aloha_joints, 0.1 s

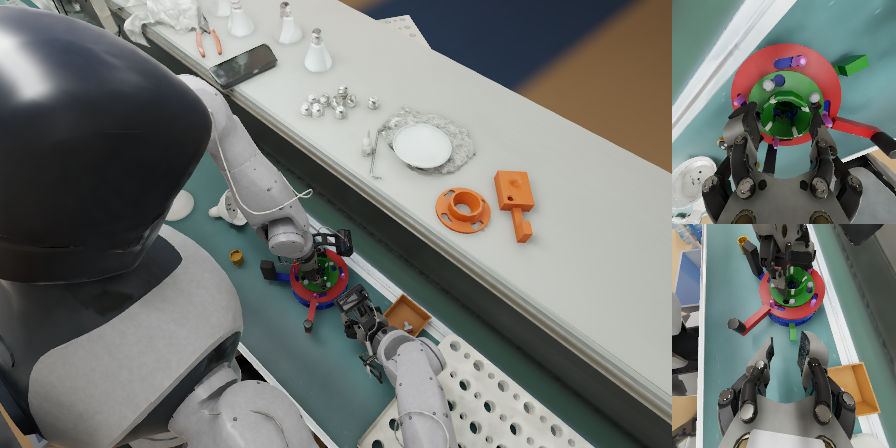R joints -40 -17 11 -108 -47 -33 2, 320 -145 141, 15 81 -57, 98 -19 0, 34. L joints 155 98 -121 -96 -60 19 -6, 360 4 87, 21 -15 -97, -63 -77 -1, 66. Camera 64 -334 1065, 38 35 -85, 68 -74 0
[2.704, 1.710, -2.115, -1.680, -1.043, 0.335, -0.111, 0.55, -0.703, -0.296, 0.198, -1.882, -0.823, -0.571, 0.027, 0.28]

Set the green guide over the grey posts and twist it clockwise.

[2.705, 1.710, -2.115, -1.680, -1.043, 0.337, -0.111, 0.25, -0.703, -0.296, 0.198, -1.882, -0.823, -0.571, 0.027, 0.28]
